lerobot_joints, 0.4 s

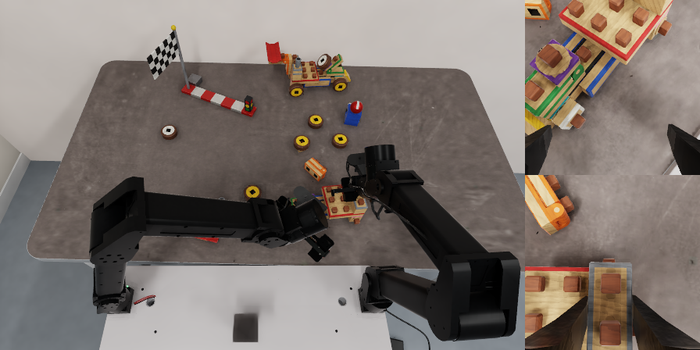R joints 4 66 36 -31 0 -4, 271 -291 84, 47 3 -88, 12 -99 3, 31. L joints -78 112 78 -24 -18 -24, 160 -150 89, 39 -43 -81, -73 -68 0, 88. Camera -142 -32 836, 52 -1 -86, 0 -100 1
{"right_j1.pos": 3.8, "right_j2.pos": 66.0, "right_j3.pos": 36.4, "right_j4.pos": -31.2, "right_j5.pos": -0.1, "right_j6.pos": -3.6, "right_grip.pos": 36, "left_j1.pos": -77.6, "left_j2.pos": 111.8, "left_j3.pos": 78.2, "left_j4.pos": -23.9, "left_j5.pos": -18.0, "left_j6.pos": -24.2, "left_grip.pos": 100}

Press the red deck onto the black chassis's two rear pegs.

{"right_j1.pos": 3.8, "right_j2.pos": 64.3, "right_j3.pos": 33.8, "right_j4.pos": -30.1, "right_j5.pos": 0.4, "right_j6.pos": -3.9, "right_grip.pos": 0, "left_j1.pos": -77.6, "left_j2.pos": 111.8, "left_j3.pos": 78.2, "left_j4.pos": -23.9, "left_j5.pos": -18.0, "left_j6.pos": -24.2, "left_grip.pos": 100}
